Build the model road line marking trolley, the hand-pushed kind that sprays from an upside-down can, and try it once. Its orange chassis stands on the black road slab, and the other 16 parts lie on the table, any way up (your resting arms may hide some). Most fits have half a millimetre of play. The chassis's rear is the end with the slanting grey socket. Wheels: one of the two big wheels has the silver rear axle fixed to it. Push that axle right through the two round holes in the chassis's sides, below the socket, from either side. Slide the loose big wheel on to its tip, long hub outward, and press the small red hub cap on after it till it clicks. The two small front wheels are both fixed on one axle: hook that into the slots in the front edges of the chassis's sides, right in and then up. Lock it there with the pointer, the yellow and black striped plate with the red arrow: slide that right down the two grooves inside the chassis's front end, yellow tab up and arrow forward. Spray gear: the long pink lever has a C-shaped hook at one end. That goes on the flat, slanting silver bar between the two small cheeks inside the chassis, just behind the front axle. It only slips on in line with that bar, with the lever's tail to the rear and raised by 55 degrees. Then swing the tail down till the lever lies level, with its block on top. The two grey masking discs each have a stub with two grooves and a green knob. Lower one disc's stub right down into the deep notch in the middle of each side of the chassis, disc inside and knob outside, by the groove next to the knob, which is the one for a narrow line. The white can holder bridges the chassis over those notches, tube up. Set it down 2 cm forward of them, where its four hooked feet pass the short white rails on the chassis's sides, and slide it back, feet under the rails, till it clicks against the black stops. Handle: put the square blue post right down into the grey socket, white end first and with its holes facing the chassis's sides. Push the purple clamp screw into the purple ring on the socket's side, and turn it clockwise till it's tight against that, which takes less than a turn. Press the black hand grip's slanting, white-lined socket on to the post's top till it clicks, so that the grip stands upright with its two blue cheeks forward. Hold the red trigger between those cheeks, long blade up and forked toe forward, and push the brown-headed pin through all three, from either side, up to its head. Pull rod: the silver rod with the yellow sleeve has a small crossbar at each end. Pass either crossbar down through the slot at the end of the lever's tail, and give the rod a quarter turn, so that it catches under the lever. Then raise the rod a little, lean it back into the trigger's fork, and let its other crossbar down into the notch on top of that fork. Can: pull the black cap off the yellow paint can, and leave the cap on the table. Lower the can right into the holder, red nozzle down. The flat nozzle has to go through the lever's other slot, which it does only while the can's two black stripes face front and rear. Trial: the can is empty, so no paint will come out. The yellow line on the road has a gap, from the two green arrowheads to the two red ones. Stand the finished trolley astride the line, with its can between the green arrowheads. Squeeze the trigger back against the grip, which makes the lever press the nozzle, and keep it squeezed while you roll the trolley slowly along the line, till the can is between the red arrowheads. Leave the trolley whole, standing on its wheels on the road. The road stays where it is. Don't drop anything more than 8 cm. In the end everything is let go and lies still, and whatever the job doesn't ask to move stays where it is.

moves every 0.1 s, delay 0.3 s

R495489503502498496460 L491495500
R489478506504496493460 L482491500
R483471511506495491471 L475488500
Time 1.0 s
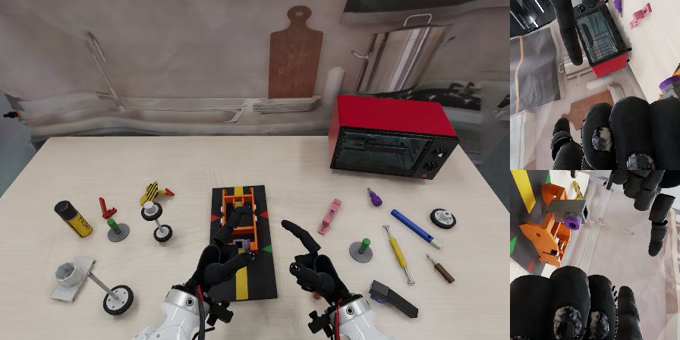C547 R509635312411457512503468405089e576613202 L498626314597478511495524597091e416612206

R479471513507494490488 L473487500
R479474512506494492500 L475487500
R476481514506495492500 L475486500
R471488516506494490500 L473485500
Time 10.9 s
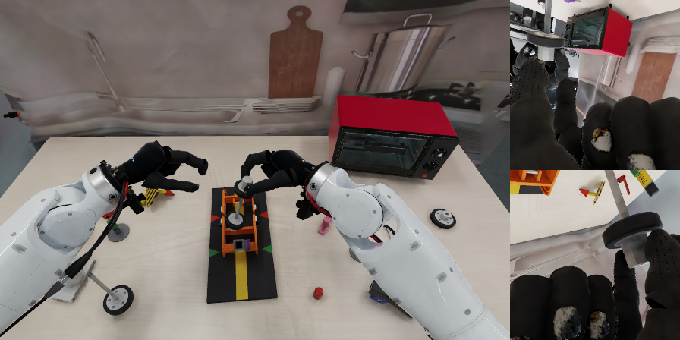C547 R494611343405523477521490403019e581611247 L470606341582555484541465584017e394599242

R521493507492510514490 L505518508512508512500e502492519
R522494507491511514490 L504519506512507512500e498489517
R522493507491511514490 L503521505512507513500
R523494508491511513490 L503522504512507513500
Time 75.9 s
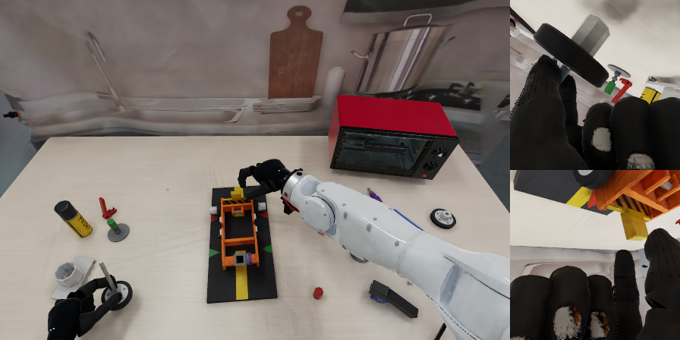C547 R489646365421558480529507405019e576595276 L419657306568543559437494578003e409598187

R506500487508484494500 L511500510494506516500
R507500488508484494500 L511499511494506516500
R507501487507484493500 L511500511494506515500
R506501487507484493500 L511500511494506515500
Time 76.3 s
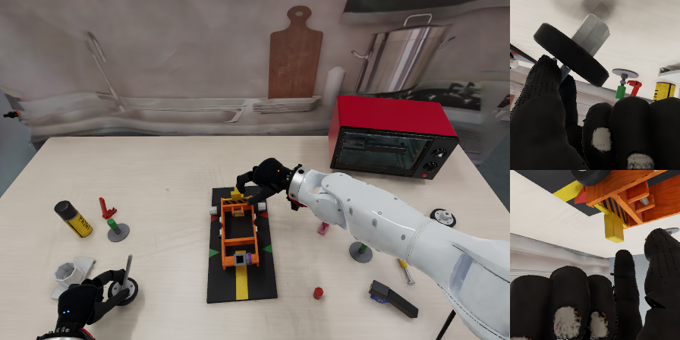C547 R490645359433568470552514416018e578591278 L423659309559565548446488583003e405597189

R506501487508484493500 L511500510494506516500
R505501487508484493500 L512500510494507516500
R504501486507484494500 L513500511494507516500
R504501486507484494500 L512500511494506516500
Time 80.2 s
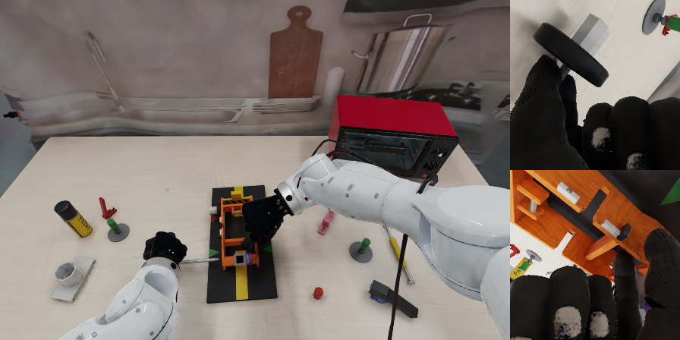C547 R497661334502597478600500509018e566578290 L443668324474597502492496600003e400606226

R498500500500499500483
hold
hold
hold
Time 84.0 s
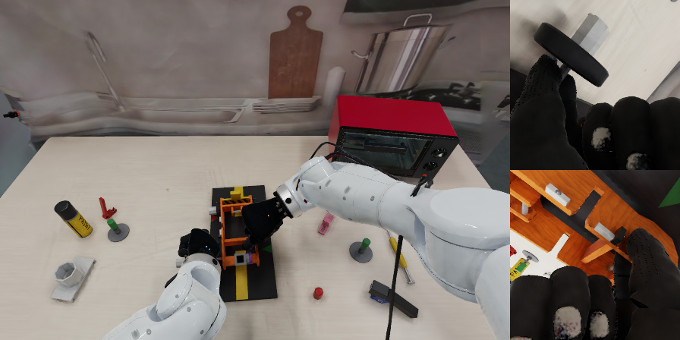C547 R497662334502597478600500510001e565579290 L463668326474597501491496600003e413613232

L496503500501499495500
L497501500
L498500500
L498500500
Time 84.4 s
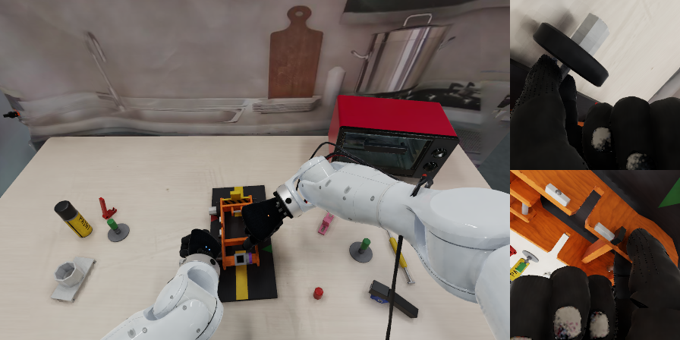C547 R497662334502597478600500510001e565579290 L464669326482598502492496600003e413613231

L498500500
L498500500
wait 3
L499500500500500500520
L499500500500500500520
L500500500500500500510
hold
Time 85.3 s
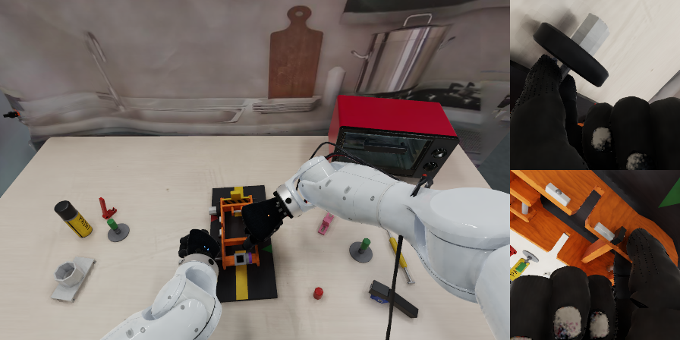C547 R497662334502597478600500510001e565579290 L463669326482598502491496600007e413613231

hold
hold
hold
L502496499
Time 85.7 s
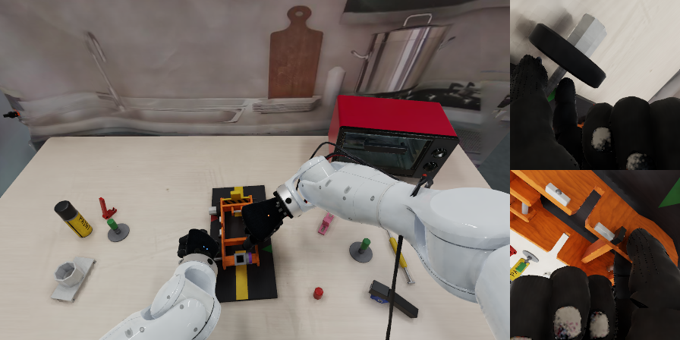C547 R497662334502597478600500510001e565579290 L463669327482598502491496599017e412613231

L503492499
L503489500
L502488500
L501484501500500497500
L501480502500500492500
L494481502500499487515
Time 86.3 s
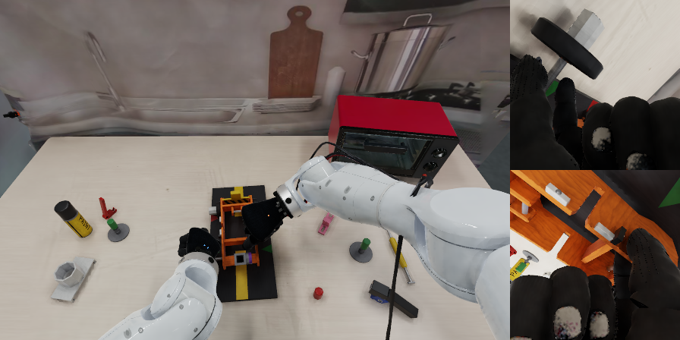C547 R497662334502597478600500510001e565579290 L464666326482598501491497599017e412613231

L489485501499498483515
L483490501499498482507
L481493502499498482500
L479496501499497483500
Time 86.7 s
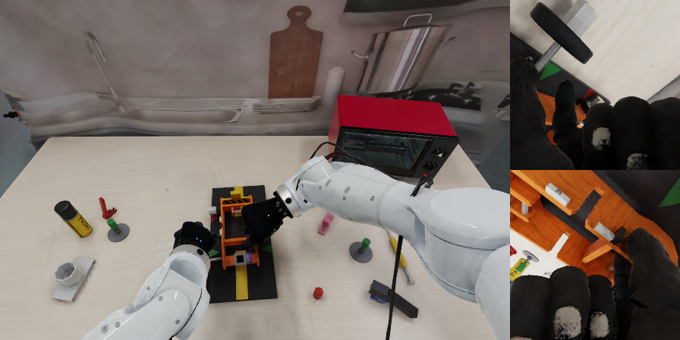C547 R497662334502597478600500510001e565579290 L464660326498600500490500599028e408611229

L480497501499497483500
L480499500499498482500
L478500501499498482500
L477502501498497483500
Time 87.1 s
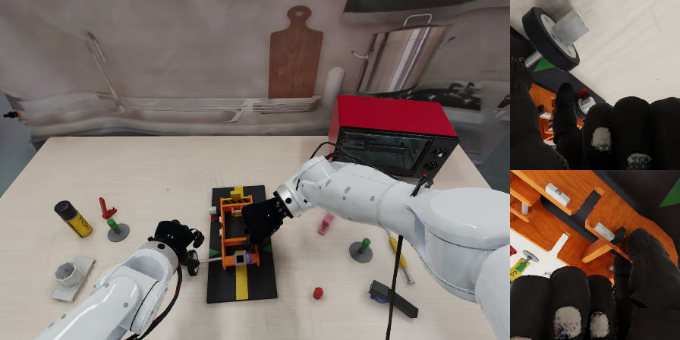C547 R497662334502597478600500510001e565579290 L459657326526596498488506599031e401607222

L478503501498497483500
L479504501498497483500
L478506500498497483500
L480508500498498482500
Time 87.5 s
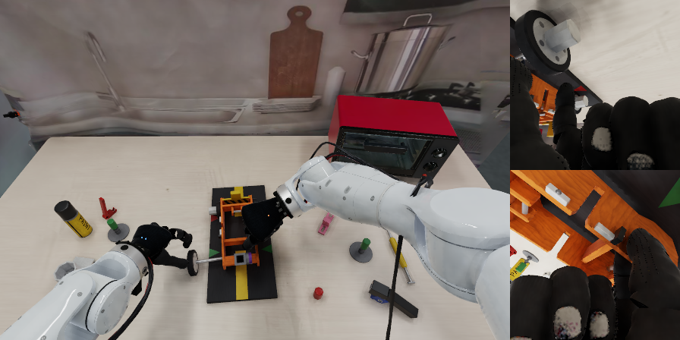C547 R497662334502597478600500510001e565579290 L453657325553585496488512599031e398604216

L482511500498498482500
L487514501498497484500
L491513502498497486500
L494510502499498489500
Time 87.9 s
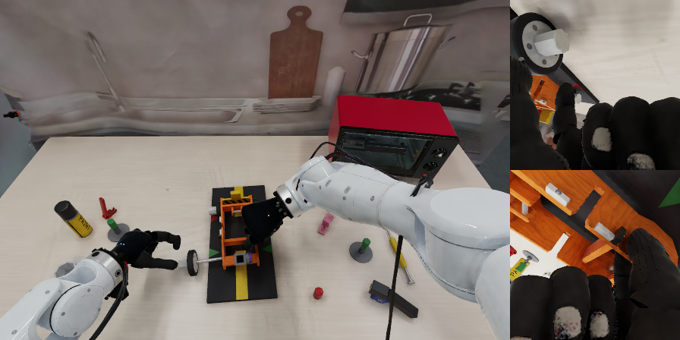C547 R497662334502597478600500510001e565579290 L446658325574567495490518598031e398604214

L497507502500499492500
L501506502500499494500
L504506502500499494500
L505506501499499494500
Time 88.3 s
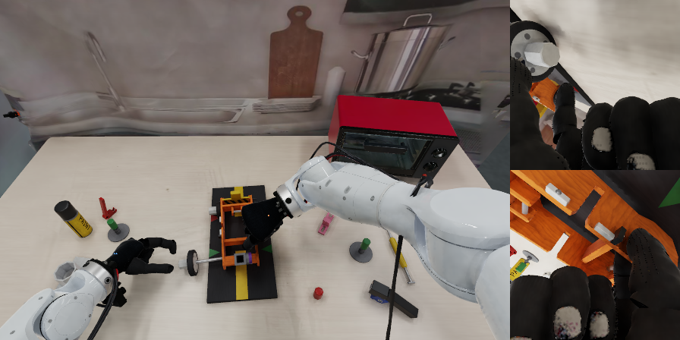C547 R497662334502597478600500510001e565579290 L443663325585552496491522597031e401606215

L504505501499499494500
L502502501500500497500
hold
hold
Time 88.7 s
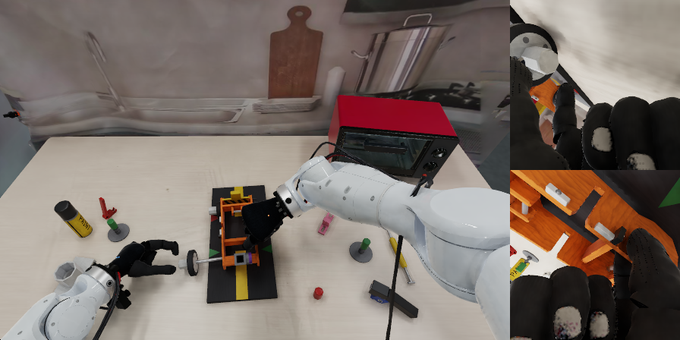C547 R497662334502597478600500510001e565579290 L445666325590544497492524597031e403607216

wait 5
L505502499502500500500
L508504498504499499500
L510505497503499499500
L506505497
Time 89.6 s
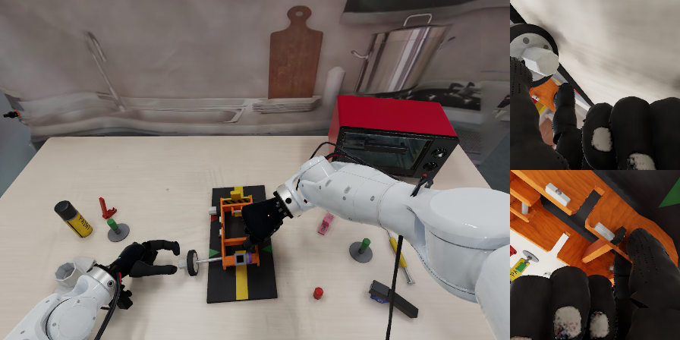C547 R497662334502597478600500510001e565579290 L445666325590543497492523597031e404608217

L505504498
L505504499
L504503499
L504502500
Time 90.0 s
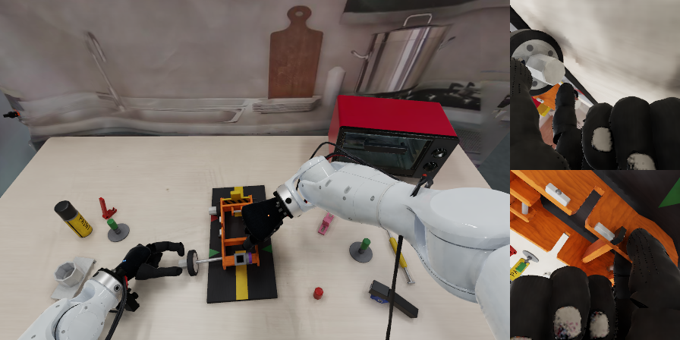C547 R497662334502597478600500510001e565579290 L448667325591542499492519598031e406609216

L506503500
L505502500
L502501500500500500467
L500500501501500500467
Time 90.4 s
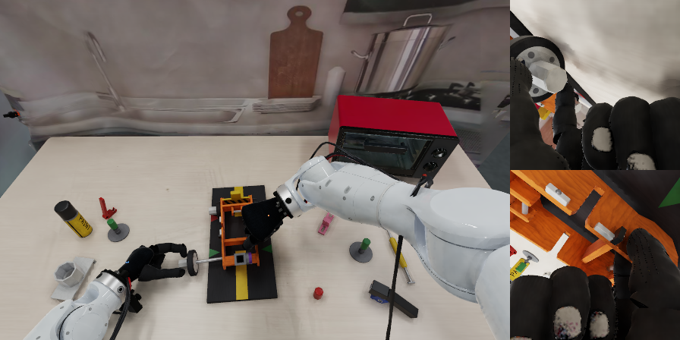C547 R497662334502597478600500510001e565579290 L450668325590543499491520598031e406610216

L500501500500500500486
L500501500500499500486
L500501500500499500486
hold
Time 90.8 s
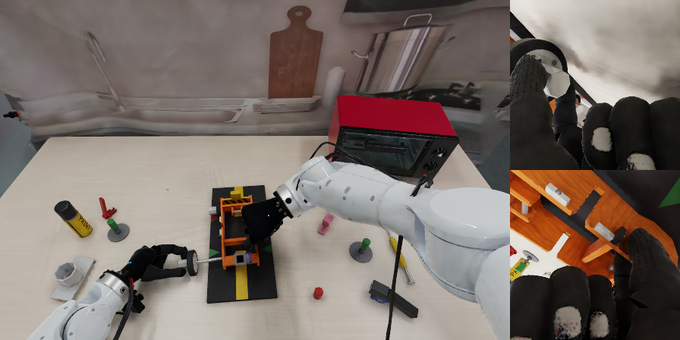C547 R497662334502597478600500510001e565579290 L451668325591543499492519598018e407610216

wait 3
L500496501499501504490
L500492502499501509490
R500496501496500499500 L500487502497501506490
R500492502493500499500 L500485501494500501490
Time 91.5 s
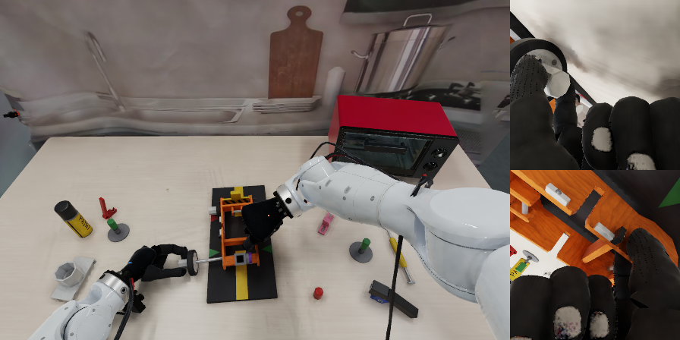C547 R497662334502597478600500510001e564579290 L451668325590544500491520598018e406610216

R500490504492500499500 L499484503493500500490
R501490504492501499500 L499484503492501499490
R501494504495501499500 L499489503496501500490
R501498503 L499494503
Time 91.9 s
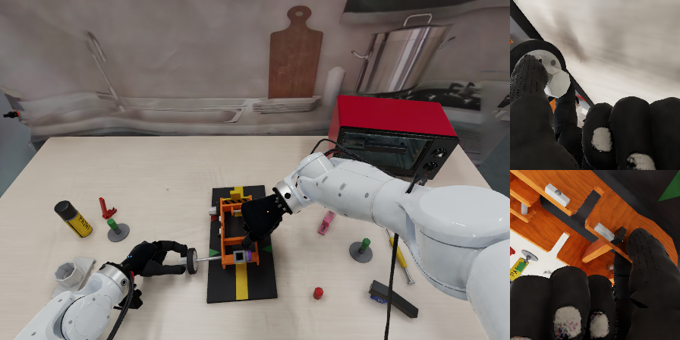C547 R496659334503595469600500510001e560579291 L451664325587549495490528595017e404608215

R501500501 L500497502
L500497502
L500497502
L500497502
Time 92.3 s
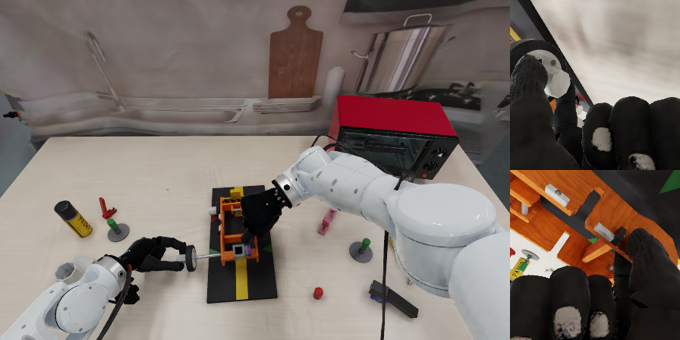C547 R496658335503594465600500509001e556579292 L451662325587548492490532594017e403607216

L500497501
L500498501
hold
hold
hold
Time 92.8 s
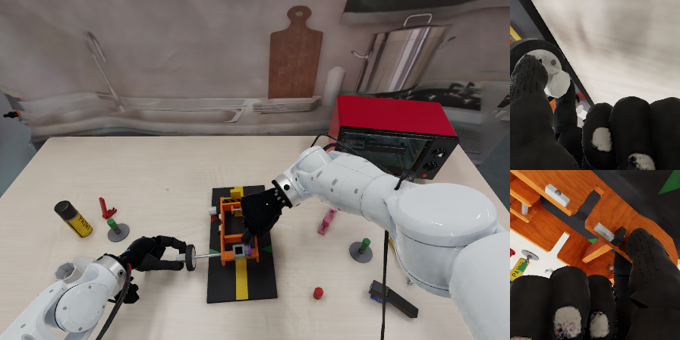C547 R496658335503594465600500509001e556579292 L451662325587549492491532594017e403607216

hold
L500501500
L501501500
L504501501
L508501501
L509501501
L509500500
L508500500
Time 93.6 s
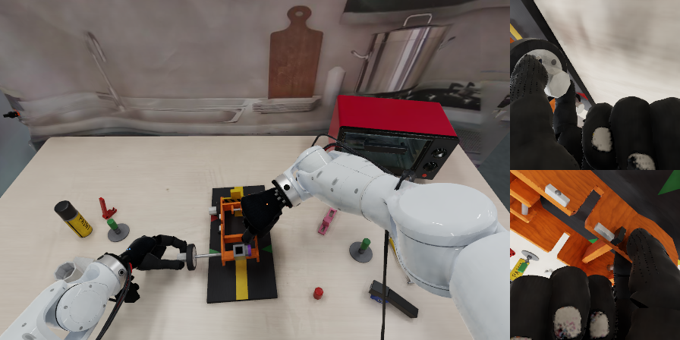C547 R497658335503594465600500509001e556579292 L452662326587549492491531595017e403607216

L508500501
L508500501
L509500501
L507500500
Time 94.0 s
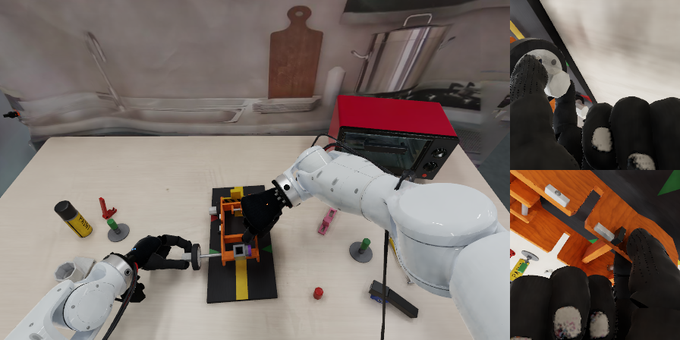C547 R497658335503594465600500509001e556579292 L454662326587549492491531594017e404608216

L505499500
L502500500
hold
hold
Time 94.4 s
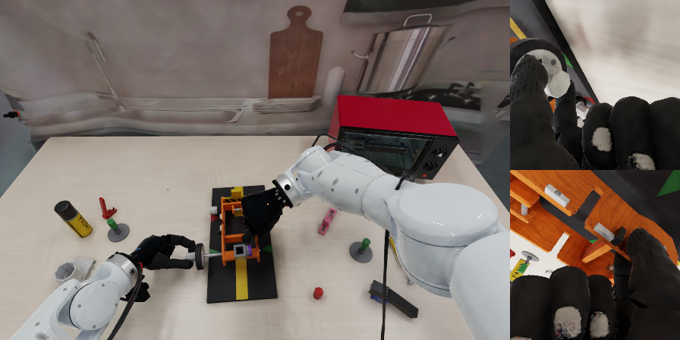C547 R497658335504594465600500509001e556579292 L456662326587549492491531594017e405609217

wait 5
L506500501
L511500501
L514499501
L514500501
L513500502
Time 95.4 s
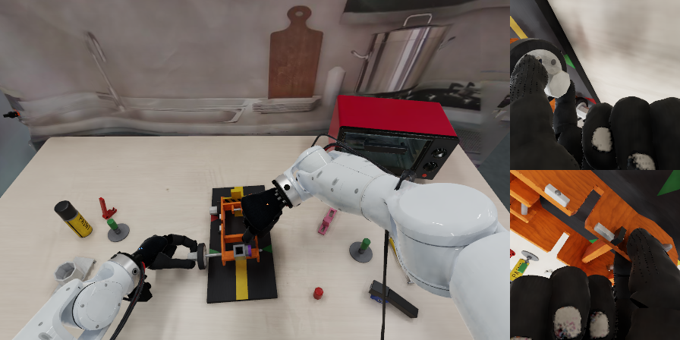C547 R497658335503594465600500509001e556579292 L459662326587549492491531594017e406609217

L511500502
L508499501
L505499500
L504500501
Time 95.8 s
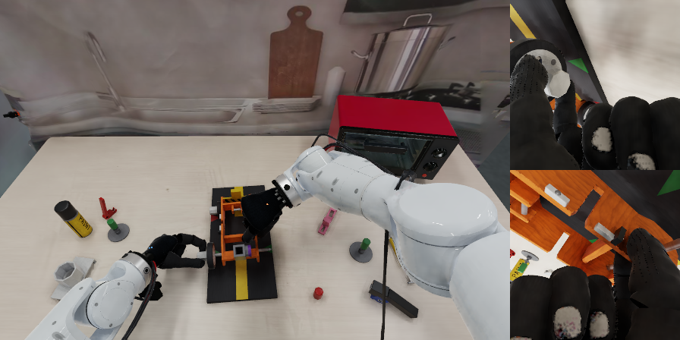C547 R497658335503594465600500509001e556579292 L464662327587549492491531594017e408611218

L506500501
L507500501
L507500501
L504500501
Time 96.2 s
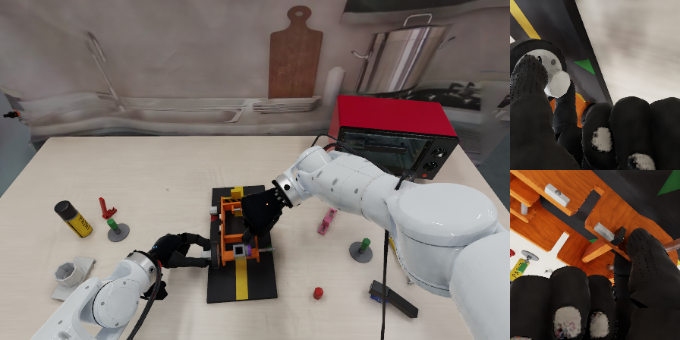C547 R497658335503594465600500509001e556579292 L466662327587549492491531595017e409611218

hold
hold
hold
R501500494 L501500495
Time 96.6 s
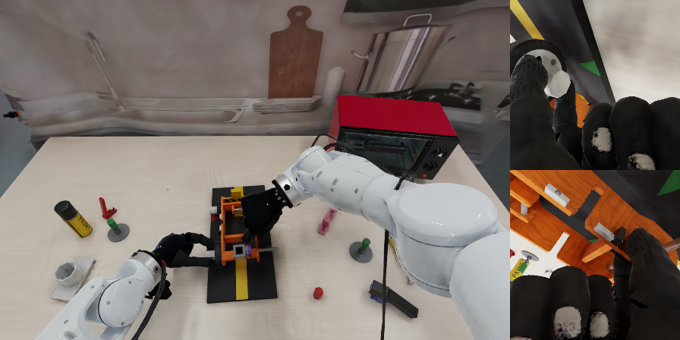C547 R497658335504594465600500509001e557579292 L468662327587549492491531594017e410612218

R501500488500501501500 L501499489
R500500485 L500499486
R499500487 L499499488500501500490
R499500489 L499500490
R499500493 L499500494
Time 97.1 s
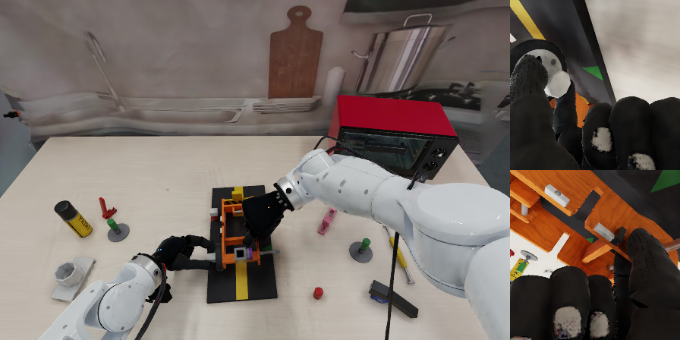C547 R497658332503594465600500508001e562578291 L469662324587548492491531594017e409611216

R499500493500501501500 L499500495500501501490
R499500492 L499499494
R499500491 L500499492
R499500492 L499500492500501500490
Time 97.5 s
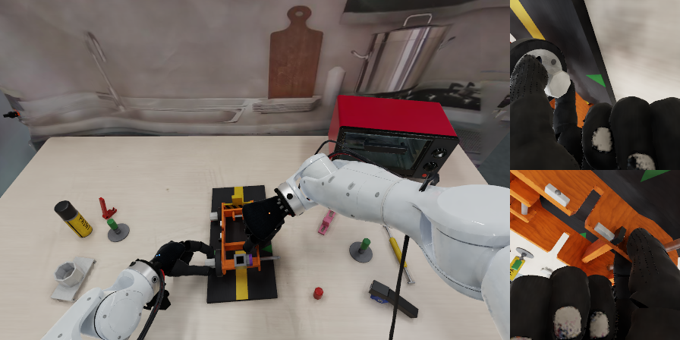C547 R497658329502594465600500508001e567578290 L469662322587549492491531595017e408610214

R499500494 L499499495
R499500497 L499499497
R499500498
hold
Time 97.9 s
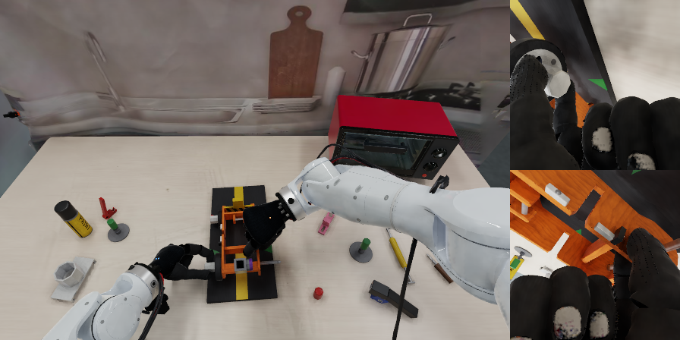C547 R498658326502594465600500507001e570578289 L469662320587549491492531595017e408610213

hold
hold
hold
hold
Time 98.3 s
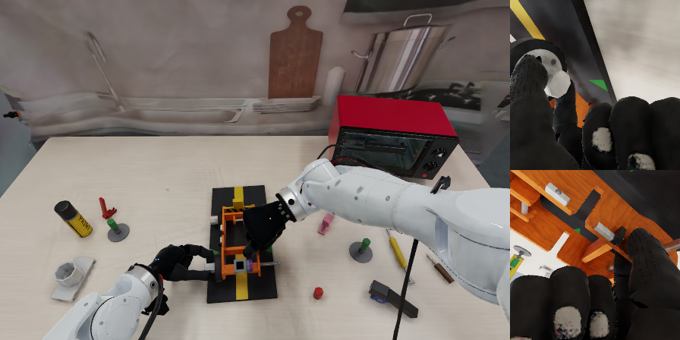C547 R498658326502594465600501507001e571578289 L469662319587549491492531595017e407609212

hold
hold
R500500500499501500517
R500500500499501500517
R501501500500500500510
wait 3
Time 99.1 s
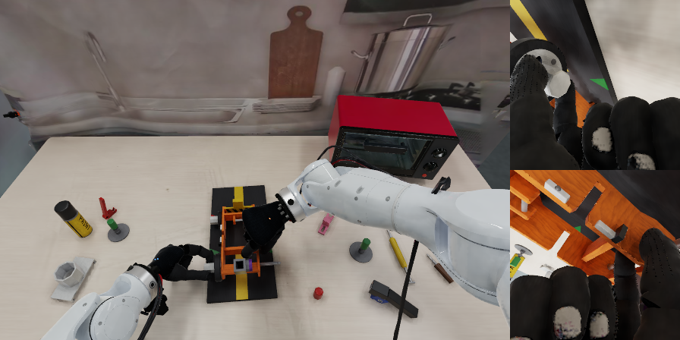C547 R497658326501594465600502506013e571578289 L469661319587549491493531595017e407609212

hold
R501496502
R500492503
R500489505
R500488505
R504482509501504500500
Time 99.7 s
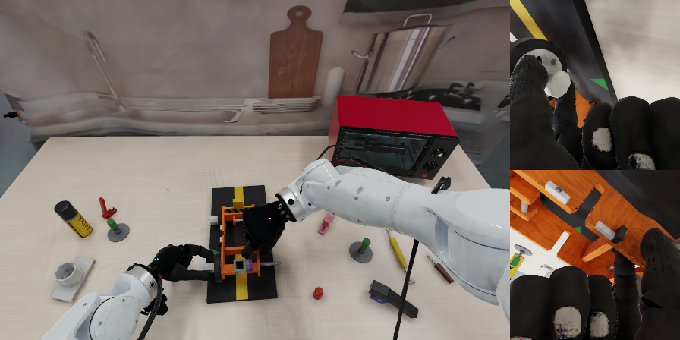C547 R497657326501593465600501507014e572578289 L469661319587549491493531595017e407609212

R508477513501507499500
R517476516501510498518
R522478517501513498518e528483493
R521483514501512499509e524484493
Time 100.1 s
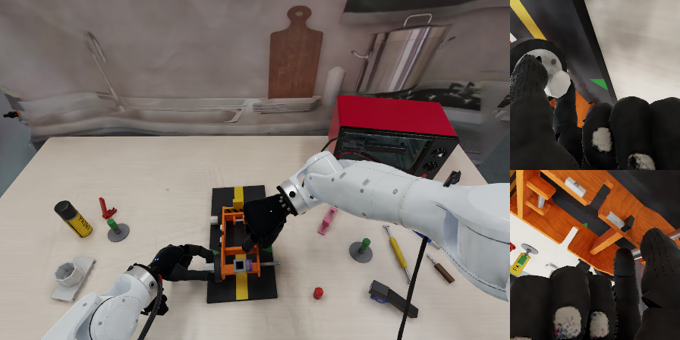C547 R498652328501594465600500503014e574575289 L469662319587549491493531595017e407609212

R522485513502511498500
R525484514501513497500
R521483514502512498500
R521484513502511498500
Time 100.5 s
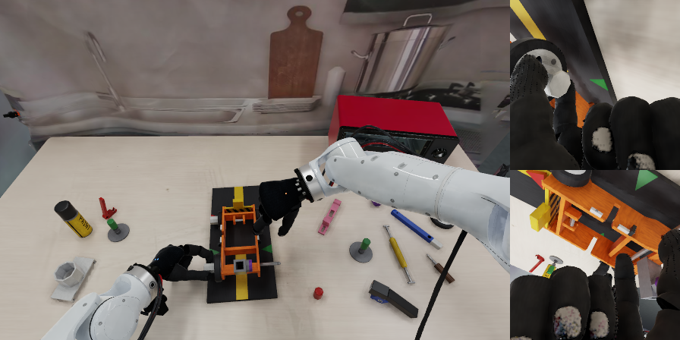C547 R507645334497594466599498486031e584570286 L469662319587549491493531595017e407609212

R526484514501513498500
R524486513501512498500
R524488512502512498500
R528489512502514498500
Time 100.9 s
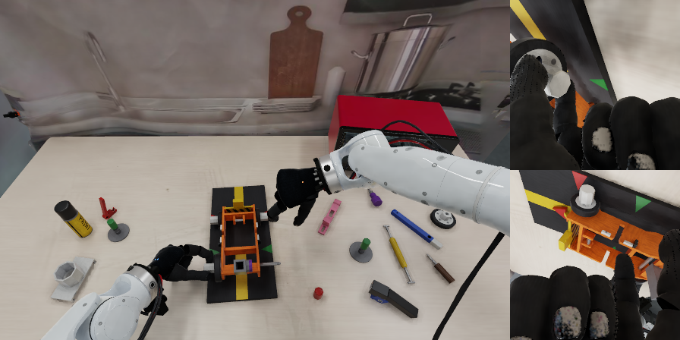C547 R518639340494594467594494466031e594566280 L469662319587549491492531595017e407609212

R526490511502512498500e515489488
R525491510501511498500e513490489
R530493510501513498500
R529495509501512498500
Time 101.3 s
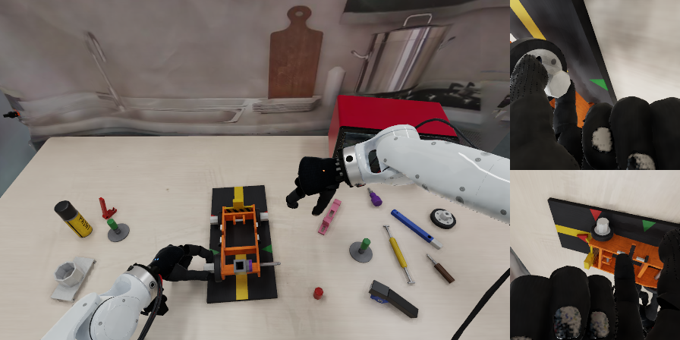C547 R528635345492595470587492451031e600564275 L469662319587549491492531595017e407609212

R527494509501512498500
R530493511502514498500
R528494509502512498500
R527494508501512498500
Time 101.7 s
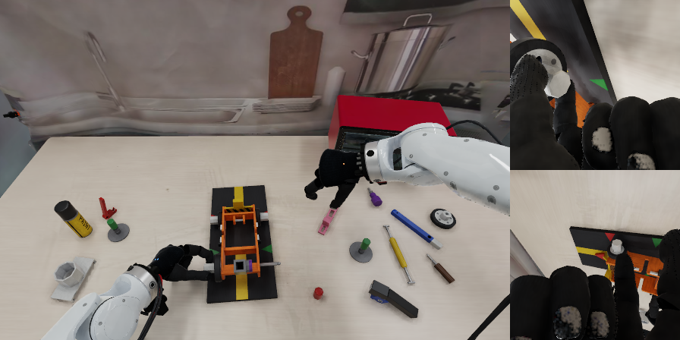C547 R539634348490596472576490436031e605561270 L469662319587549491492531595017e407609212

R530494509501514498500
R528495509501512498500
R527496508501512498500
R531496509502514498500
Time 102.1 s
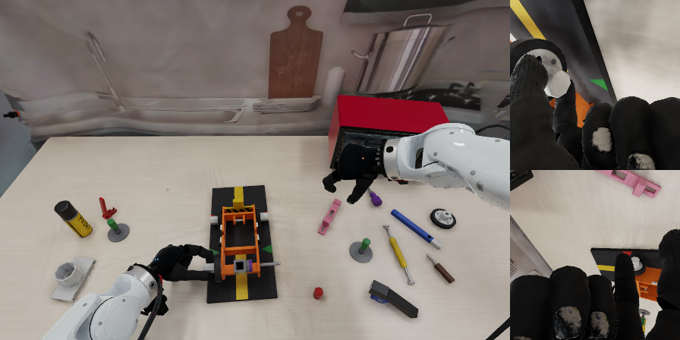C547 R551632352488596476563488423031e609560265 L469662319587549491492531595017e407609212

R528496508501512498500
R528497507501512498500
R532496509502514497500
R529497507501512498500
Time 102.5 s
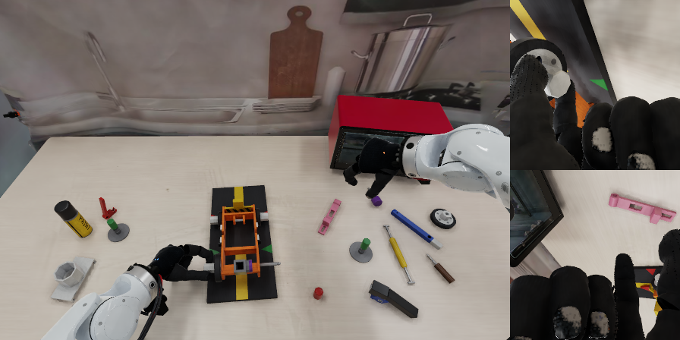C547 R563631355487597480547488413031e612558260 L469662319587549491492531595017e407609212

R527498507501511498500
R533498508501514498500
R530498506501513498500e503505493
R529499506501512498500e502505494
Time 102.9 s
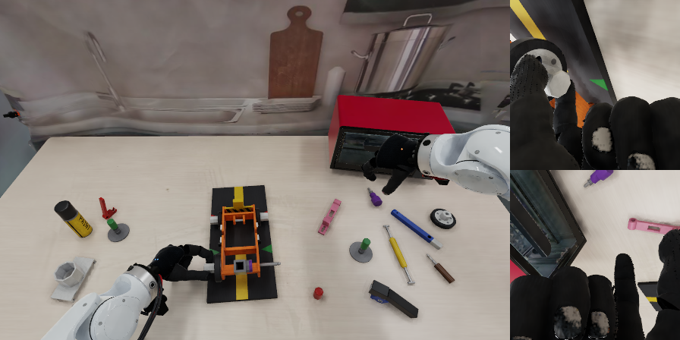C547 R576631358488598484529488405031e614558257 L469662319587549491492531595017e407609212

R532500508501514498500
R530500507501513498500
R529500506501512498500
R533501506500514498500
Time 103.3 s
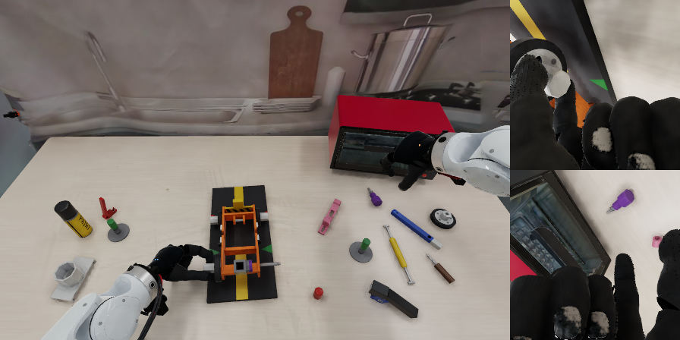C547 R587631361488598487512488401031e615559255 L469662319587549491492531595017e407609212

R530501505500513498500
R529502506501512498500
R531503506501514498500
R529503505501513498500
